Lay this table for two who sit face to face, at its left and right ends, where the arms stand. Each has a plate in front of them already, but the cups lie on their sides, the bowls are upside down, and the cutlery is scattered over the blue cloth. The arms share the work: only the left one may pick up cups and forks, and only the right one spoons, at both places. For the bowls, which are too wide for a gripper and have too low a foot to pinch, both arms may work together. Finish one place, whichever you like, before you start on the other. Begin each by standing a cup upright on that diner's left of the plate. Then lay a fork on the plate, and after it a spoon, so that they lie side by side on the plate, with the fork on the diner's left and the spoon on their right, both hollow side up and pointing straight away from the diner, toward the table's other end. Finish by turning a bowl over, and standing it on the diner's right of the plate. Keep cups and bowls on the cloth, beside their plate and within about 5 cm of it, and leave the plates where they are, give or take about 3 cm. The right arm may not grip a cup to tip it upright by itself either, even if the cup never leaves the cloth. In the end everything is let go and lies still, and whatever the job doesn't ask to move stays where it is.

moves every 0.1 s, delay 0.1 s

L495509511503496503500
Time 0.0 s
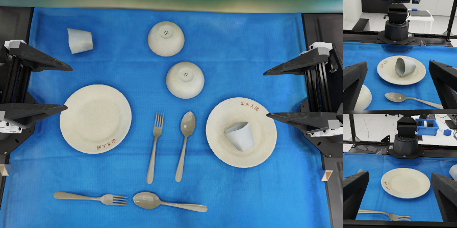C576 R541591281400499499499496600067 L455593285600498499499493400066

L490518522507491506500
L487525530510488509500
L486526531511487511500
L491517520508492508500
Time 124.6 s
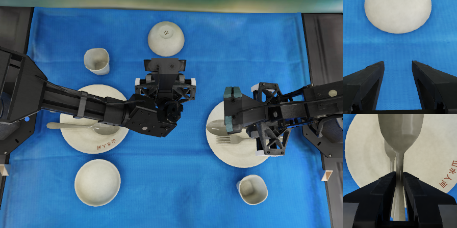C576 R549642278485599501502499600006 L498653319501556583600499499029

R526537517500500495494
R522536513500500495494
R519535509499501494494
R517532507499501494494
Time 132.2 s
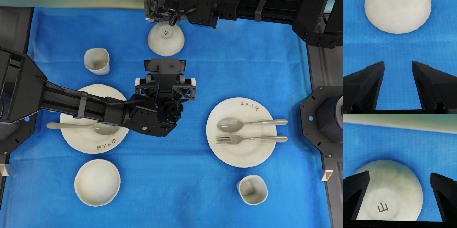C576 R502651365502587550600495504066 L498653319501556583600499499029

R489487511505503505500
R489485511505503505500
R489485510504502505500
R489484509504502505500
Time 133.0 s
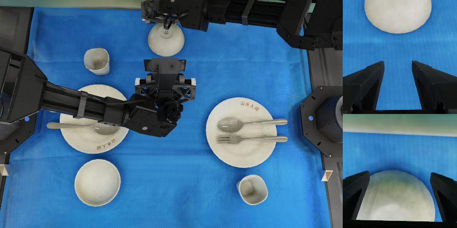C576 R500657368504586551600496499066 L498653319501556583600499499029

R492478507504501505500
R492477507503501505500
R492478506503500505500
R494480505503500504500
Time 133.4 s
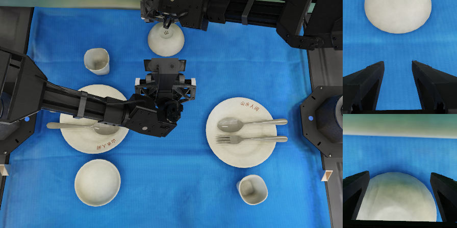C576 R500656368503585552600497498066 L498653319501556583600499499029

R497484503502500503500
R496486502502500503500
R497491501
R499495501
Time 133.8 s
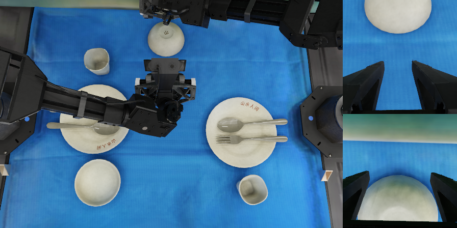C576 R499652369501584554600500498066 L498653319501556583600499499029

R500498501
R499500499
hold
hold
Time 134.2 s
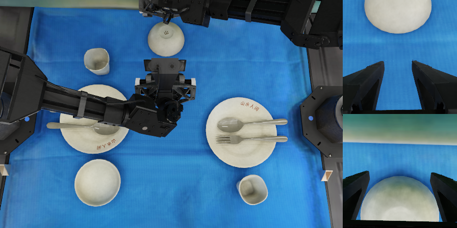C576 R498651369500584554600501498066 L498653319501556583600499499029

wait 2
R500511501 L501500500
R500522503 L502500499
R501532502 L501506498
R504538501498500497500 L501511499
R505537499498500497500 L500516500
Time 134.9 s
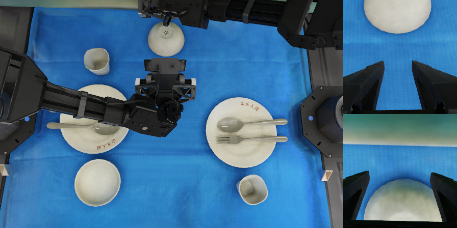C576 R497655370498584555600503499066 L498653319501556583600499499029

R506535499498500497500 L501517499
R506529499499500497500 L501516499
R507526499499500497500 L500516499
R507520492497500497500 L500514499
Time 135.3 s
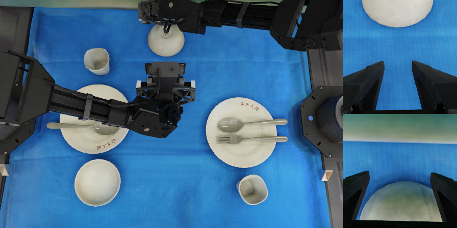C576 R496662371498584555600503499066 L498658319501556583600499499029

R507518485495500497500 L501513499
R505516480488500497500 L500513499
R503512478483500497500 L500512500
R502508477480500498500 L500512499
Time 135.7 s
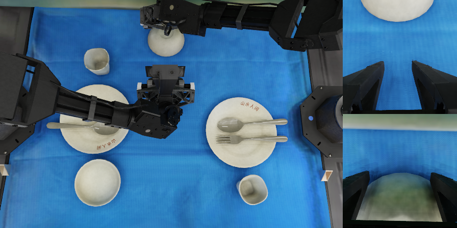C576 R498665367499588548600502499066 L498661319501556583600499499029

R501507480479501499500 L500511499
R502507481479501499500 L500510499
R501508481479500500500 L500508500
R501511479479500499500 L500508500
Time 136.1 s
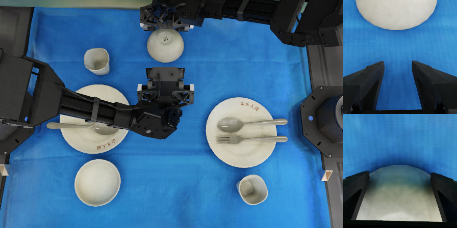C576 R498664360499597524600501498066 L498664319501556583600499499029

R500512478479500499500 L501507499
R501511484485500499500 L500506499
R501510486490500499500 L501504499
R501510486493499499500 L500504499
